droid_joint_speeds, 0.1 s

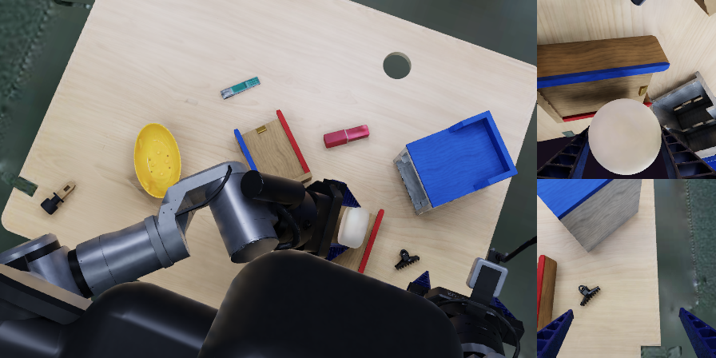R joints 9 -57 45 -136 9 63 -22, 231 -241 133, 57 0 -82, 1 -100 0, 102. L joints -10 18 -41 -101 29 56 -43, 265 -57 87, 21 -52 -83, 98 8 20, 65. Camera 118 24 1226, 15 6 -99, 35 -94 0

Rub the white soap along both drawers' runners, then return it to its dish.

[0.00, 0.00, 0.00, 0.00, 0.00, 0.00, 0.00, 0.00, -0.13, -0.14, -0.11, 0.16, 0.07, 0.01, 0.09, 0.76]
